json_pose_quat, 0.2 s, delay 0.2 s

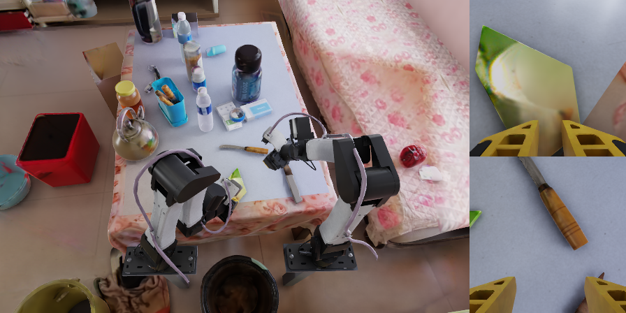R 352 -124 80, 42 42 -81, 75 -66 4, 50. L 213 25 17, 56 -53 -64, -69 -73 0, 15. Camera -166 39 907, 53 -3 -85, -2 -100 2
{"right": {"position": [0.352, -0.124, 0.080], "rotation": [0.108, -0.864, -0.397, -0.291], "gripper": 0.050}, "left": {"position": [0.213, 0.025, 0.017], "rotation": [0.155, 0.841, -0.336, 0.394], "gripper": 0.015}}

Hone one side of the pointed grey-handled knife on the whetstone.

{"right": {"position": [0.309, -0.167, 0.087], "rotation": [0.066, -0.919, -0.214, -0.325], "gripper": 0.056}, "left": {"position": [0.207, 0.031, 0.006], "rotation": [0.147, 0.851, -0.340, 0.373], "gripper": 0.014}}
